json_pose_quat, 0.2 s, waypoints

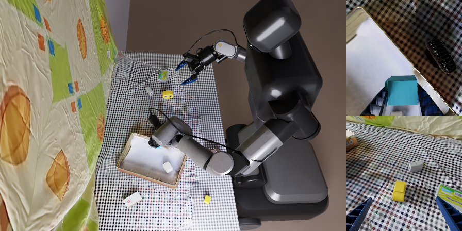R 340 -324 140, 78 20 -59, 27 -96 3, 101. L 457 66 98, 19 -34 -92, -87 -49 0, 38. Camera 413 694 1259, -2 -56 -83, -100 3 0
{"right": {"position": [0.340, -0.324, 0.140], "rotation": [0.050, -0.882, -0.126, -0.451], "gripper": 0.101}, "left": {"position": [0.457, 0.066, 0.098], "rotation": [0.101, 0.846, -0.495, 0.171], "gripper": 0.038}}

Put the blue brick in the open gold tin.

{"left": {"position": [0.498, 0.146, 0.100], "rotation": [0.076, 0.906, -0.375, 0.184], "gripper": 0.000}}
